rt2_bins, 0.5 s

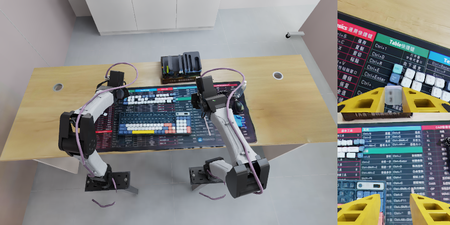R 309 -209 205, 59 -2 -81, -1 -100 1, 30. L 434 194 104, 55 13 -82, 32 -95 7, 16. Camera -123 -48 936, 45 -1 -89, -6 -100 -1

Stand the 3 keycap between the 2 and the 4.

0 128 128 128 128 128 128 174 144 92 117 135 135 86 225
